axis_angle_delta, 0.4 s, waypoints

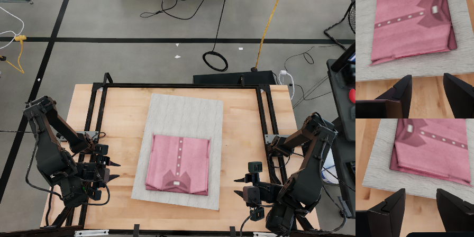R -201 -196 263, 24 62 -75, 95 1 31, 30. L -151 235 262, 17 -65 -74, -94 11 -32, 30. Camera -293 11 1046, 41 1 -91, 1 -100 0

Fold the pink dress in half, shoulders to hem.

right position: 0.7 -0.6 0.4; rotation: -0.19 0.98 0.00 0.8; gripper: 3.0
left position: 0.8 0.5 0.2; rotation: 0.33 0.91 0.25 1.0; gripper: 3.0
